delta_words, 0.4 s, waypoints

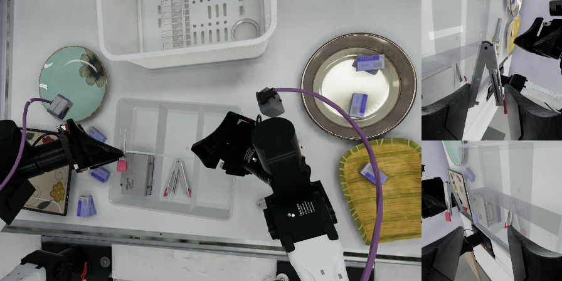R -118 565 -2, -71 55 43, 54 83 -16, 55. L -319 577 -14, 85 41 33, 41 -91 7, 42. Camera 707, -20 98 2, 98 20 0

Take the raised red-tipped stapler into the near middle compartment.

R left 22 up 45 away 2 tipaway 7 ccw 6 tipleft 31 close 1 L right 94 up 59 near 12 tipaway 4 ccw 2 tipright 23 close 11
